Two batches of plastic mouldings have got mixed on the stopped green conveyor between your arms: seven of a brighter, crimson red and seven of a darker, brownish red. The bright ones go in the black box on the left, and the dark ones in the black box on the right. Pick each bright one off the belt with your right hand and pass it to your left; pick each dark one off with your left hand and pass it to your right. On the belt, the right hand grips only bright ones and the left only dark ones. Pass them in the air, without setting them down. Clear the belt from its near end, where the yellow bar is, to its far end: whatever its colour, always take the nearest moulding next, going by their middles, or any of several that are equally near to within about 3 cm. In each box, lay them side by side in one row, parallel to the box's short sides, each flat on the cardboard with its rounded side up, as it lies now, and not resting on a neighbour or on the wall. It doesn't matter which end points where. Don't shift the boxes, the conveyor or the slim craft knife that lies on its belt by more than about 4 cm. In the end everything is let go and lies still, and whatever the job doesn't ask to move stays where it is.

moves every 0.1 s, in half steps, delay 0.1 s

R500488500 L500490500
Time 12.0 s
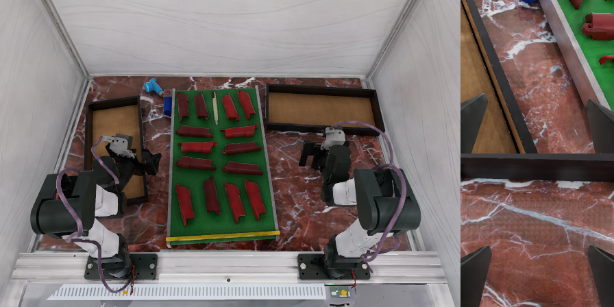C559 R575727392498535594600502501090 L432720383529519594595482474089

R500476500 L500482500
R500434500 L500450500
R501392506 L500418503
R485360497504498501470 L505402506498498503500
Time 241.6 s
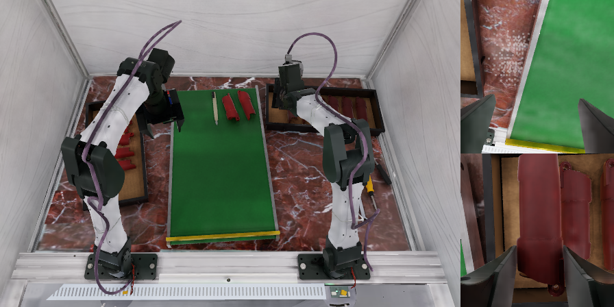C559 R548717435505566575600501493040 L452693385497598520595496531074

L478502504502494511500
L478502504502494511500
L479502502503494510500
R500496500 L484502501501496508500
R500496500 L490502500
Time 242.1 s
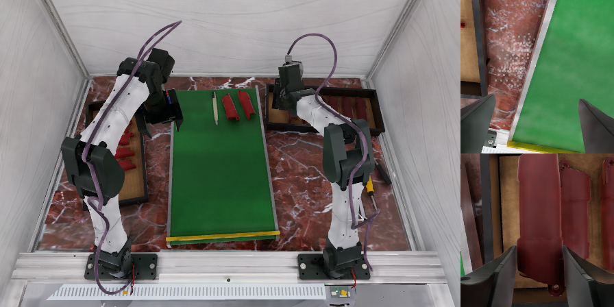C559 R549717435506567574600500492040 L450693385494598521595499533074

R500496500 L493502500
R500494500 L496502499
R500494500 L497502498
R500494500 L497502498
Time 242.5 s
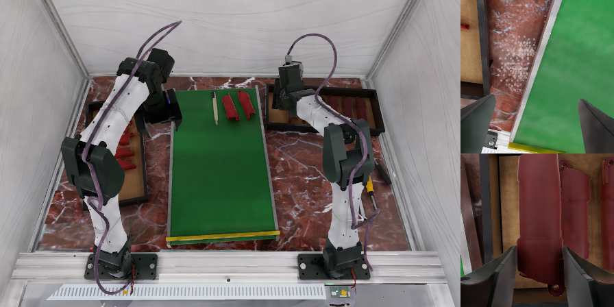C559 R549717435506566575600500492040 L449693385492597521594500533074

R494502501 L497502498
R490510503500498500490
R492530501
R492548501
R496566499
R496574502
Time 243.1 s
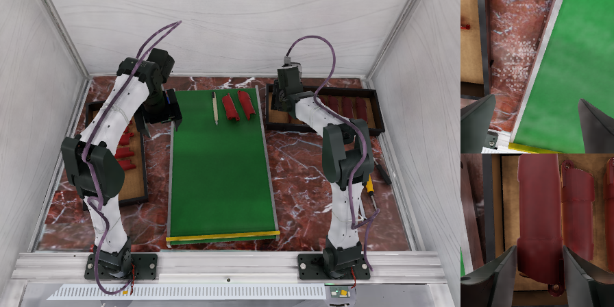C559 R548719435505566575600500493040 L449693385492597521594500533074

R496568502
R496556505
R495540506
R495528506
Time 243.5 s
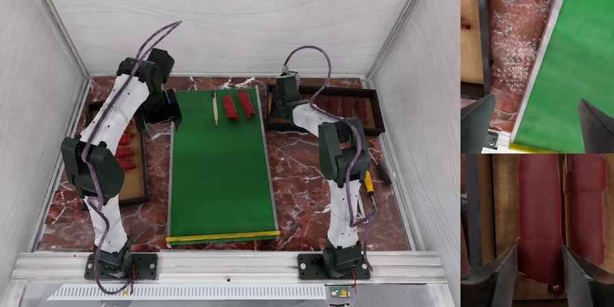C559 R548728434506567574600500493040 L449693385492597521594501533074

R496520505
R496518502
R497518500
R498520499
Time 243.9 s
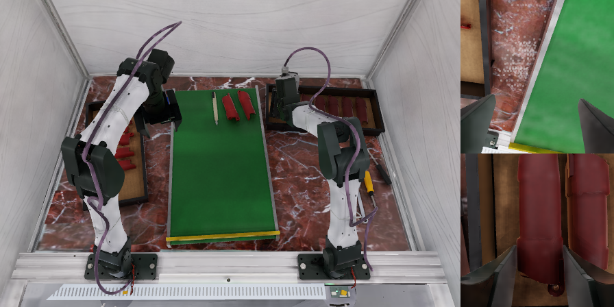C559 R548729435505565576600501493040 L449694385492597521594501533074

R498520499
R498520499
R498520499
R498522496
R500522497
R497520498
R497520498
R498520499
R500520497
R500520497
R500520497
R500520497
R500520497
R500520497
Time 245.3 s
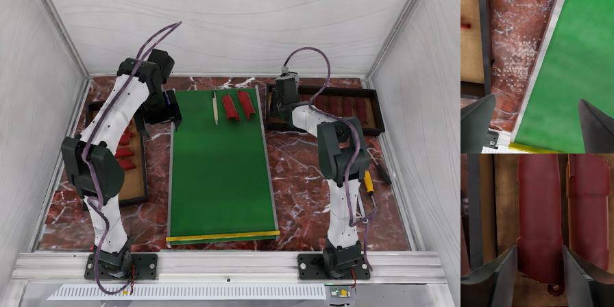C559 R547729435505565576600501493040 L449694385492597521594501533074

R498514499
R498504499
hold
hold
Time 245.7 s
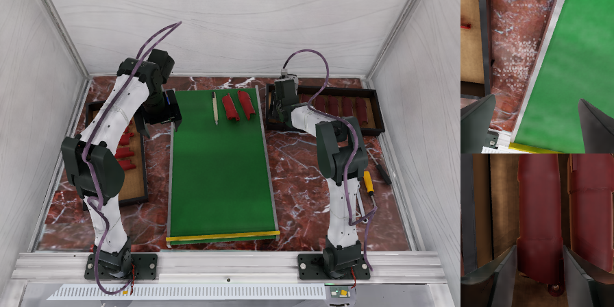C559 R547732435505566575600500493040 L449694385492597521594501533074

hold
R499498502499500502514
R499498502499500502509
R499498502500500500508
hold
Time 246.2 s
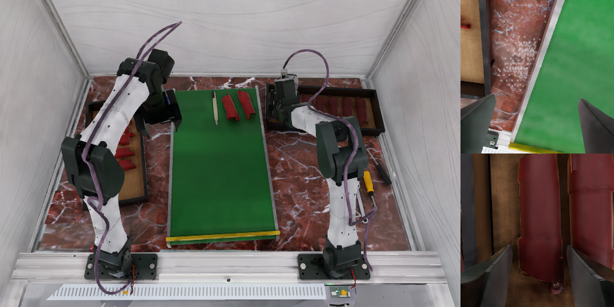C559 R547732435505566575600500493050 L449694385492597521594501533074

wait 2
R499482502
R499466502
R494418501
R492372501502498501500
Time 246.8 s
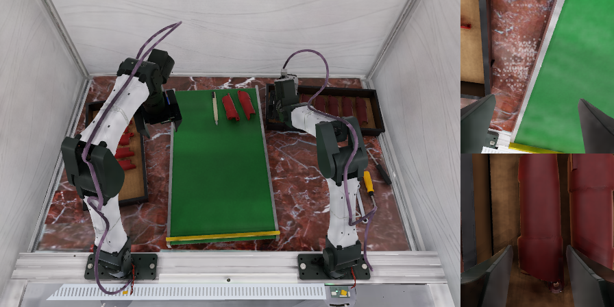C559 R547732434506567574600500493049 L449694385492597521594501533074

R450340494509488501514
R411326480516478502514
R368350464523468502511
R344382456524460500500
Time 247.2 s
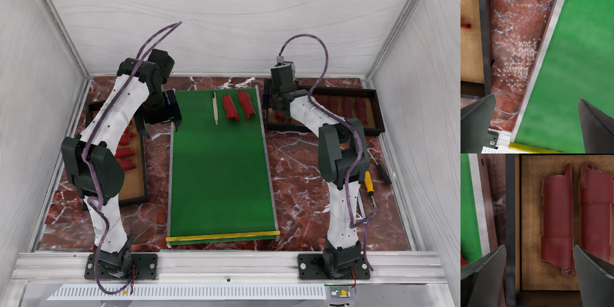C559 R539715435501565576600501498062 L449694385492597521594501533074

R340426456524458500500
R344450464528458503500
R374480473526466504500
R398504483526470504500
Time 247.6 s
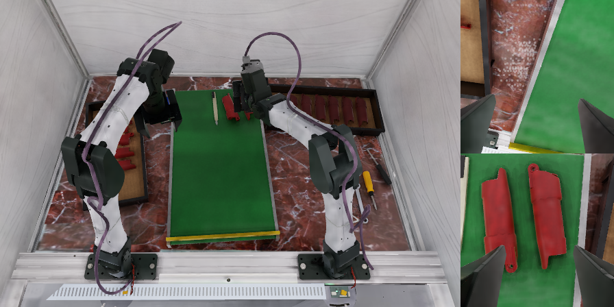C559 R512708427483557580598501520063 L449694385492597521594501533074

R442514498519482504500
R473520507515490503500
R491512513510494503500
R499506509506496502500
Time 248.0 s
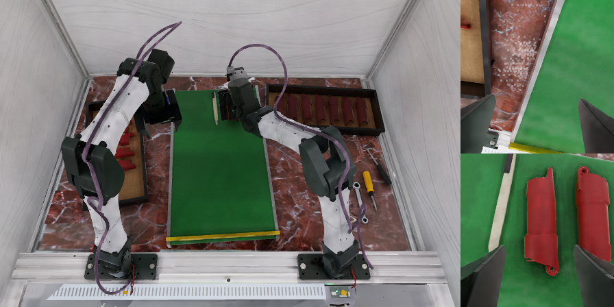C559 R502711424475551583596500529063 L449694385492597521594501533074

R501500508
R500496507
R501498506
R502500504
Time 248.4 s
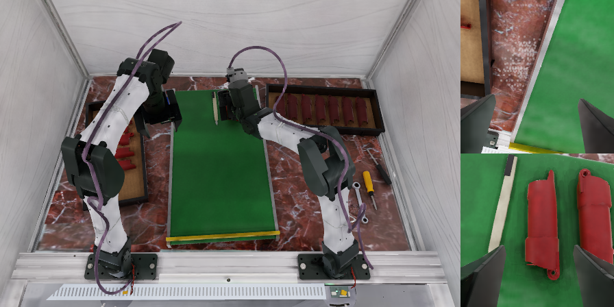C559 R502711425474549583596501529063 L449694385492597521594501533074

R502502504
R502500504
R502502504
R502502504
R502502504
R502502504
R502502504
R502502504
R502502504
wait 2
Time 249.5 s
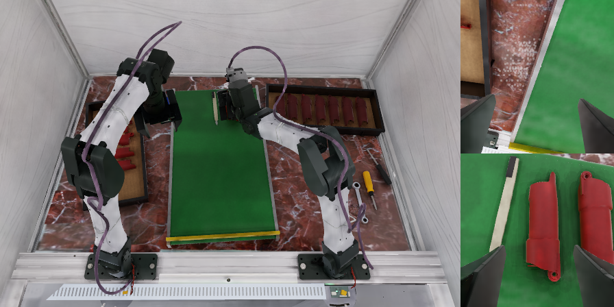C559 R501711425473548583595501530063 L449694385492597521594501533074

hold
hold
hold
R504502501
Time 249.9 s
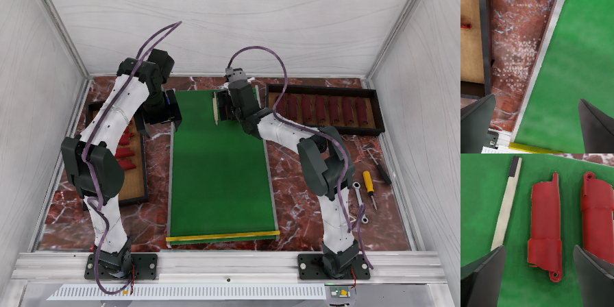C559 R501711425472548583595500531063 L449694385492597521594501533074

R504508501
R503514502
R503528502
R503538502
R503546502
R503546502
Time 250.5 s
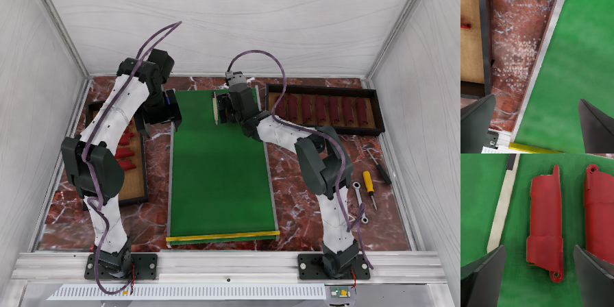C559 R501716425473549583595500531063 L449694385492597521594501533074

R501534506
R501524506
R500510507
R500504507
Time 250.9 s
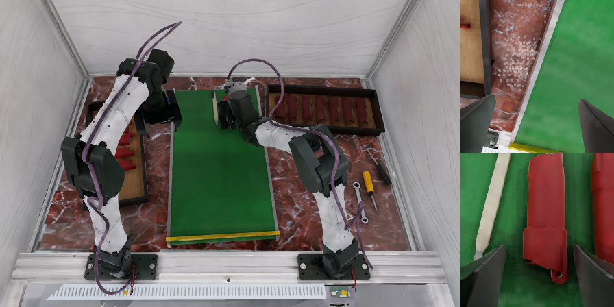C559 R501723424473550582595500531063 L449694385492597521594501533074

R501500506
hold
hold
hold
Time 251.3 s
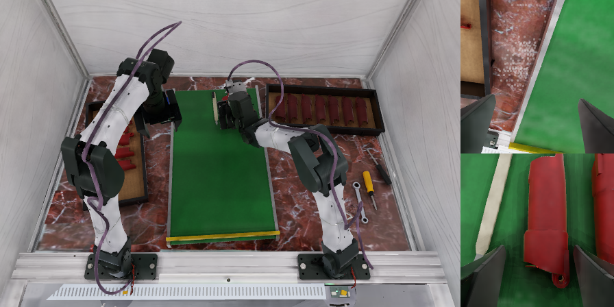C559 R501723425472549583595500531063 L449694385492597521594501533074

hold
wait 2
R502500501499502502460
R502500501499500502460
R500500500499500502464
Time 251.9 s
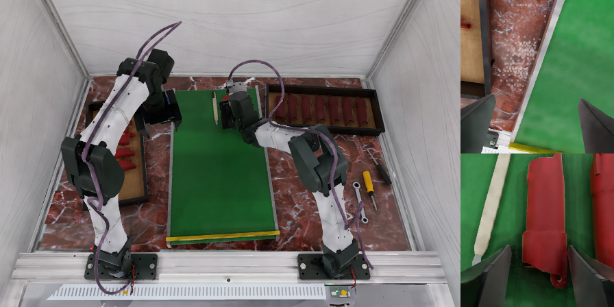C559 R501723425473548583595500531047 L449694385492597521594501533074

R500500500499500502476
R500500500500500500476
R500500500500500500476
R500484500
R500470500
R498428489
R495386479
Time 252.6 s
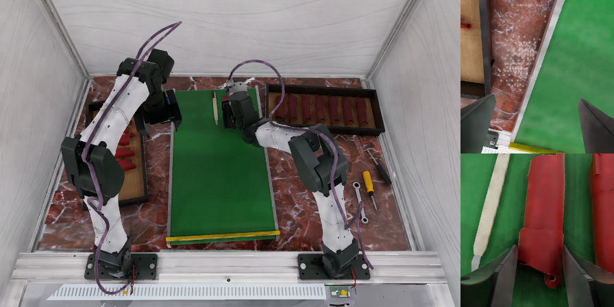C559 R502723425473549583595500531041 L449694385492597521594501533074

R480372432500494500490
R464358390505490504490
R449376352508488506490
R441414326504486505490
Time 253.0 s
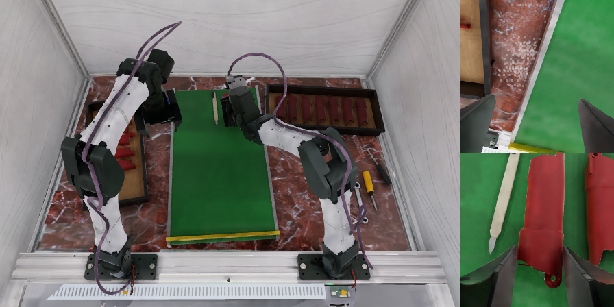C559 R501712417471550582594499534041 L449694385492597521594501533074

R445456324500488503490
R454480331497492500490
R461486336500494500490 L512500501500496500500
R460480340500496503490 L524500500498494499500
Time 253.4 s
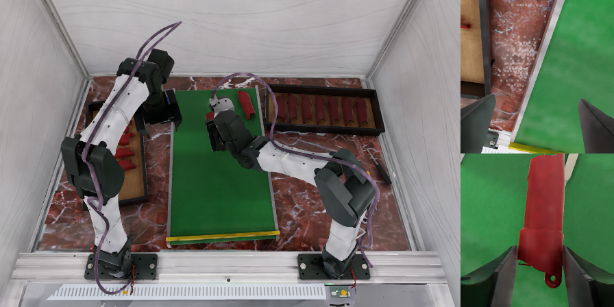C559 R490707389462550578589499545041 L449694385492597521594501534074

R463478360504498505490 L556504501500486500500
R468478381504500505490 L588508502500482500500
R479484423504504505490 L612526499500478500500
R488488455502506504490 L617548496496476502500
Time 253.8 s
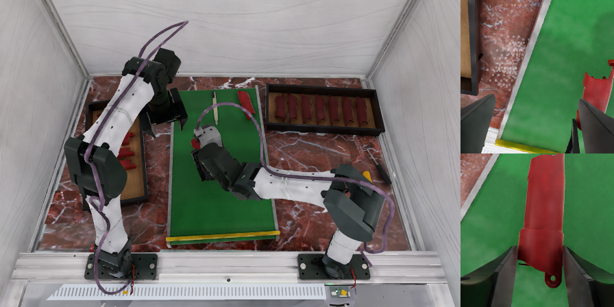C559 R481708366456550574586499552041 L456692385492597523592499539074

R500484480502508504490 L584572489493478503500
R506484492502508504490 L554580490496480505500
R506484495503508502490 L527578493499486504500
R506484495503506502490 L518570498503490502500
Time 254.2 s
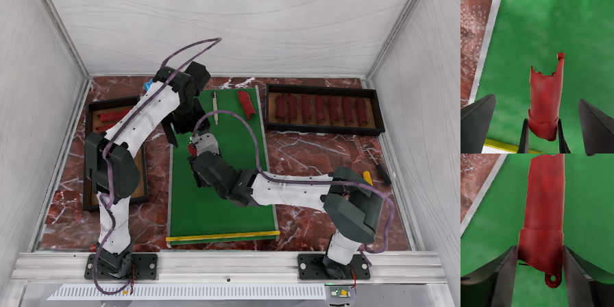C559 R480708363456549575586500551041 L469701381490598517589501545074

R505484494503506502490 L520544507508494499500
R503486492 L519524511511498498500
R503484492 L518504513511500498500
R501484491 L516496512511500498500
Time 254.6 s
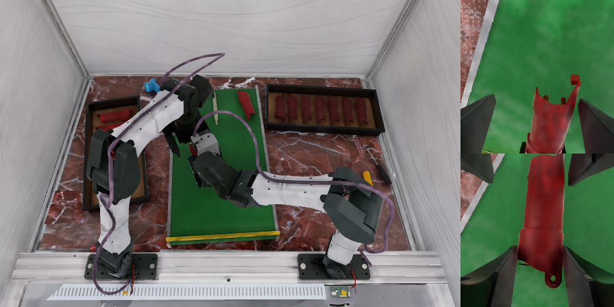C559 R480708364457549576587499550041 L469710380488598515587503549074

R501484491 L511494508508500499500
R501484491 L511494505507502500500
R501484491 L509496501
R501484491 L509496501
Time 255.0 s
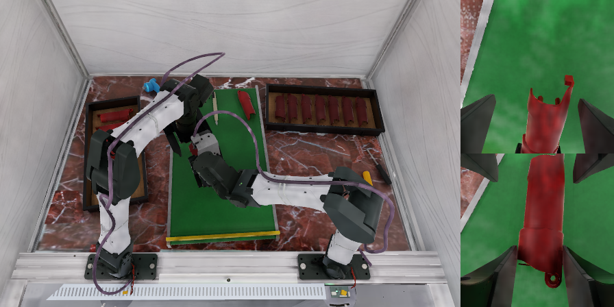C559 R480708364457549576587499550041 L470710381488598517587502549074

R501484491 L509496501
R504486495 L508496503
R504488498 L509496501
R506490499 L508496503
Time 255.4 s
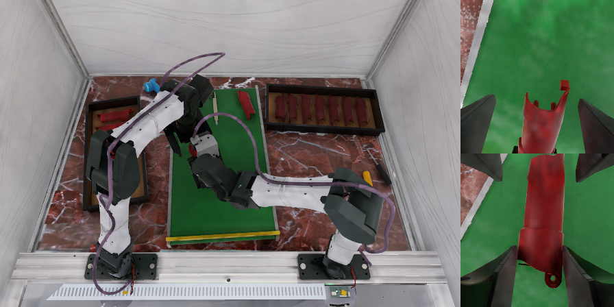C559 R480707363457548576587500549041 L470710380488598517587502549074

R506492499 L508496503
R506492499 L509496501
R504490498 L508496503
R504490498 L508496503
R504490498 L509496501
R504490498 L508496503
R504490498 L508496503
R503490500 L508496503
R503492500 L508496503
R503496500 L509496501
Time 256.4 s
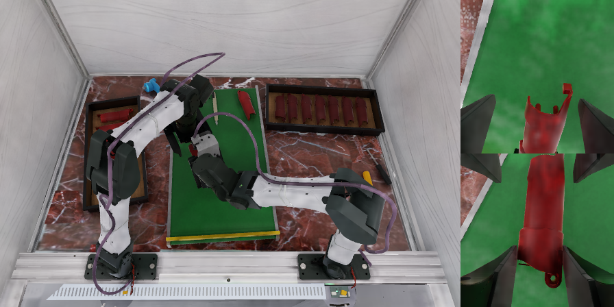C559 R480706363457548577587500549041 L470710380488598517587502549074

L509496501
L506498502
L503498502
hold
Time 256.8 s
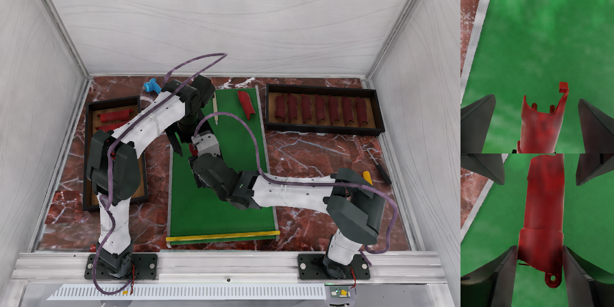C559 R480706363457548577587500549041 L471710380488598519588501548074

hold
hold
hold
hold
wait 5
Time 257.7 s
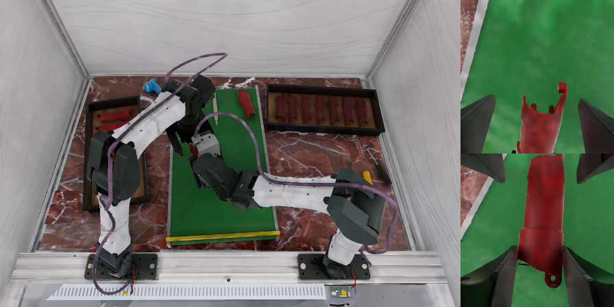C559 R481706362457548577587500549041 L471709381488597519588501548074

L505496504501500498486
L510492507503502500486
L510492507503502500460
L508492506501502498460
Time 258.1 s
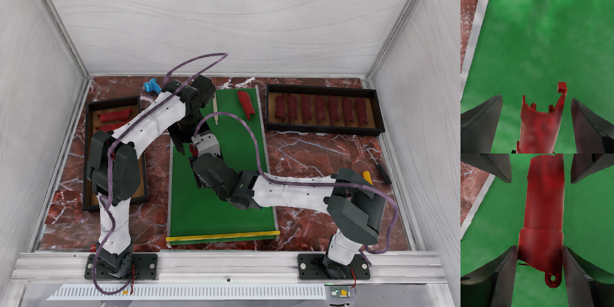C559 R481706362457548577587500549041 L471709381488597520588501548056

L507492507502500497465
L503494507501500498480
L502494504501502498480
L502494504501502498480
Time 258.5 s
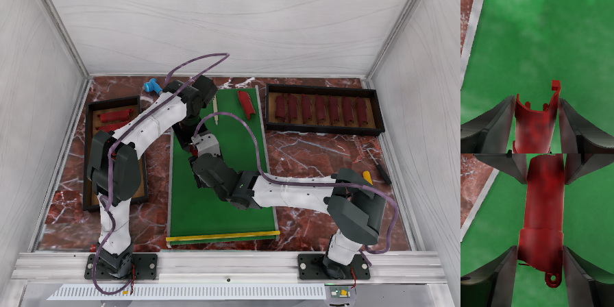C559 R481706362457548577587500549041 L472709381488597521588500548037

R500500500498500499524 L502494504
R500500500498500499524 L502494504
R500500500498500499522 L502494504
L502494504
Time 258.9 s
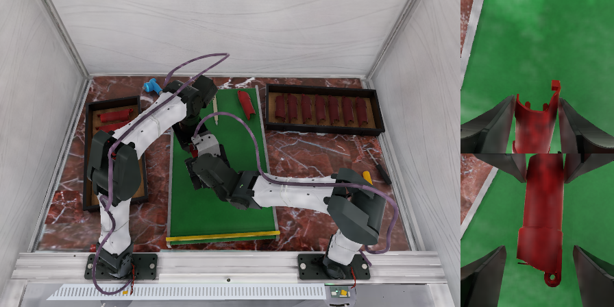C559 R481706362458548577587500549063 L472709381488597521588500548037

R499496502 L502494504
R496496502 L502494504
R496494502 L504494505
R501492488 L503496502
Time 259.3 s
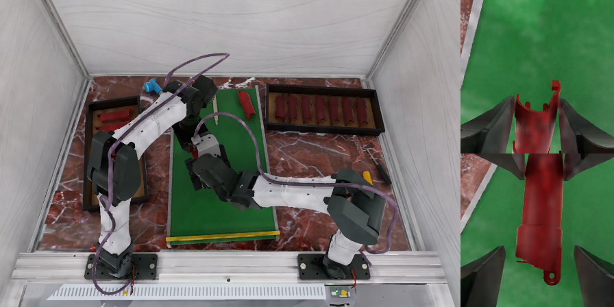C559 R481707362458549576587499549064 L472709381489597521588500548037

R508490476 L503498502
R534480453 L495496511
R559476432 L488492523
R579478486500506500500 L464486526497520500490
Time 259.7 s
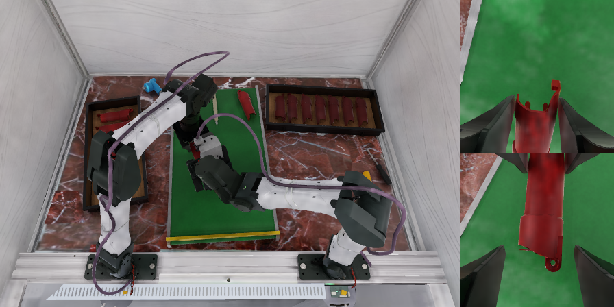C559 R484704359457548576587500549064 L473707382490597523588498547037

R587482553500512500500 L437490519493538503490
R582496616500514497500 L414502500488560506490
R577516642497512490500 L413500484489576505490
R558520638496502492500 L418500470492588501490
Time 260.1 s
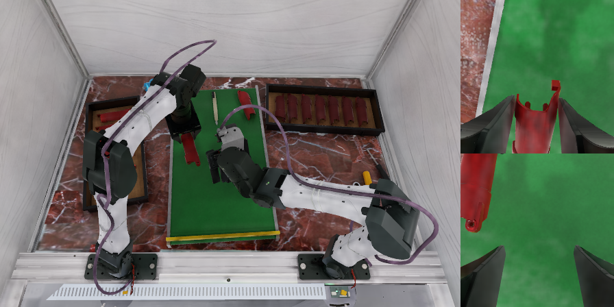C559 R498698367463546581591502540064 L464704386492597524594500533037

R536516637498496496500 L426498469494594498490
R523508645500494500500 L428504470495596496490
R519498652503494502500 L429512471495598496490
R515496654505494504500 L431518470495600496490
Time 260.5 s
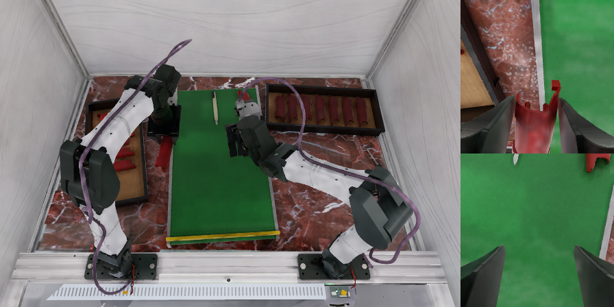C559 R510702389472551582594499533064 L451702381500597524600502494037

R516500655505494504500 L432518468495600496490
R518508656505494504500 L434520465496600495490
R521516656505496504500 L435522463495600494490
R514530634504494501500 L435528460495600494490
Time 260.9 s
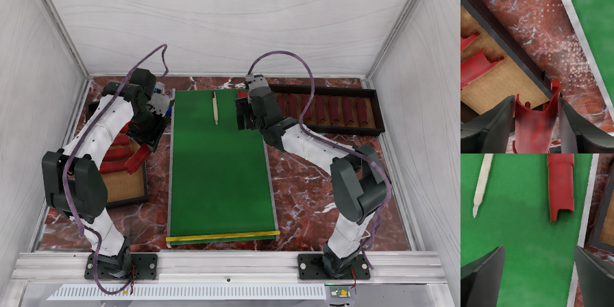C559 R517703412475550583596500528064 L438702377508598521588503453037

R508542609504494501500 L436532456494600495490
R495544565504490501500 L434542448491600496490
R486540537505490504500 L436550442489600495490
R484520523506490505500 L450566449489586492490
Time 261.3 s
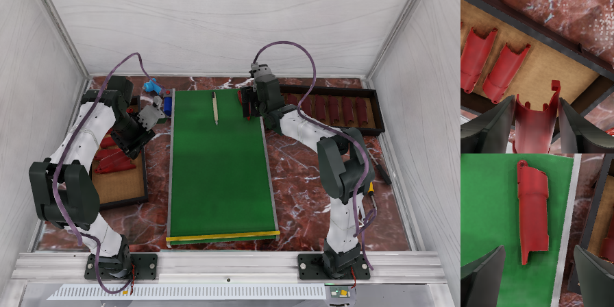C559 R521710426478552583596499526064 L426705373514598516560504420037

R484508518508492503500 L466582455490574490490
R488512516506492502500 L491578469491550489490
R491516513504494501500 L505568484494532488490
R492518511502494501500 L512542497499518487490
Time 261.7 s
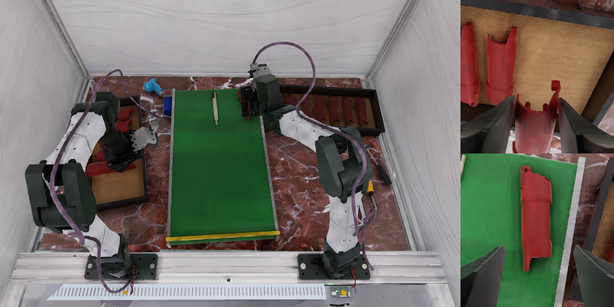C559 R520709428476549584596500528064 L418714366516599506533500405037

R493520510502494501500 L513530499499508487490
R491520509500494500500 L512524494497504488490
R491520509500494500500 L513522489494502488490
R491520509500494500500 L512522487491500489490
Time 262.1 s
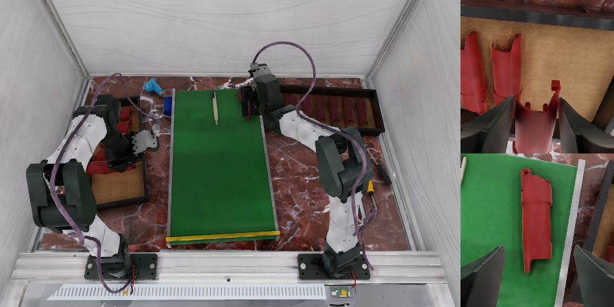C559 R520709428476549584596500528064 L418715368517598508527503404037

R493520510500494500500 L512522484491500489490
R491520509500494500500 L512522484491500489490
R494518508 L512522484491500489490
R494512508 L512522484491500489490
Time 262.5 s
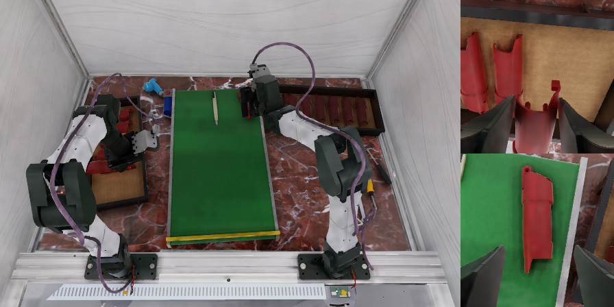C559 R519710428475550583596500528064 L418715368517598508527503404037

R494508508 L512522484491500489490
R494508508 L511520485491498489490
R494508508 L507516490493498493490
R496508509 L506512495495500494490
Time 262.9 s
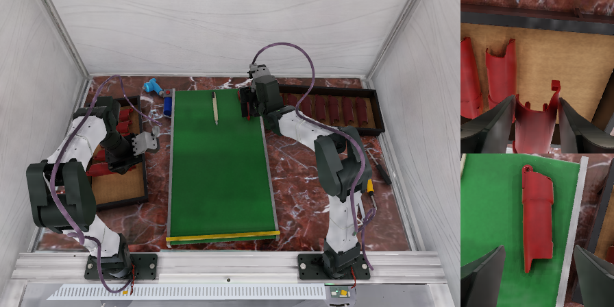C559 R519710428475550583596500529064 L419717367520598506527501404037

R497508508 L504512495495500496490
R498506506 L504510495
R501502506 L501510496
R501500506 L501510496
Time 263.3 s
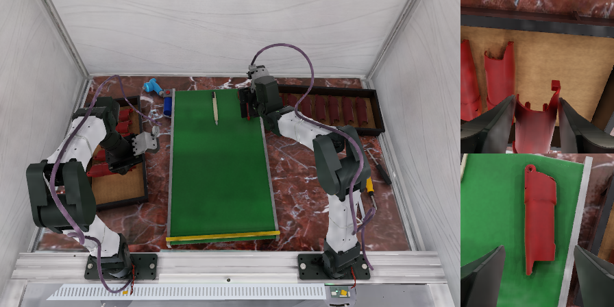C559 R518711428474549583595500530064 L420717366521598506527500404037

R501502506 L501510496
R502502504 L501510496
R502502504 L502510497
R502502504 L502510497
R502502504 L501508498
R502502504 L501508498
R502502504 L501508498
L501508498
L501508498
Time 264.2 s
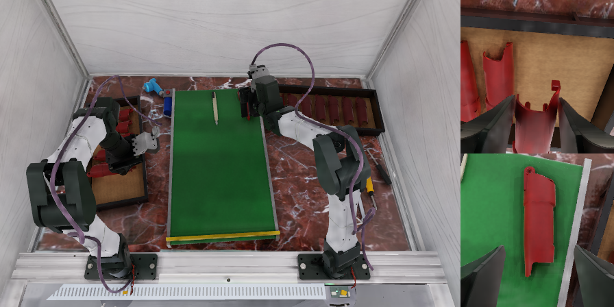C559 R519711429474549583595500530064 L420717366521598506527500404037

L501508498
L501508498
L501508498
L500506497
hold
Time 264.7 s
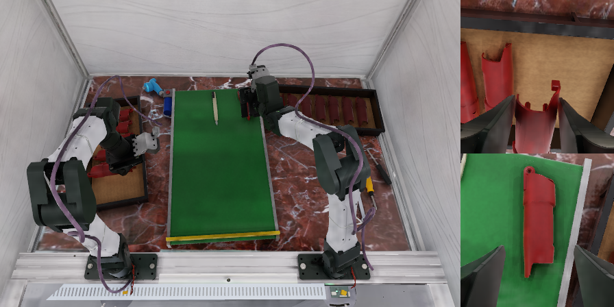C559 R519712429474549583595500530064 L420718366522598505527499404037

hold
hold
hold
R496506499502500501487 L502508501
R493512500502498501487 L502516504497500500490
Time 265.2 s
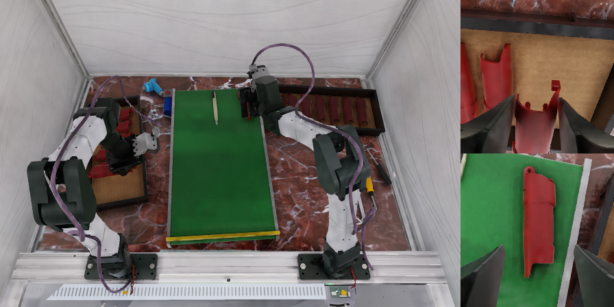C559 R519712429474549583595500530062 L420718366522597504527498404037

R493526500502498501490 L502534504
R494544498 L501546506
R497558493 L500554503
R499564492 L501554506
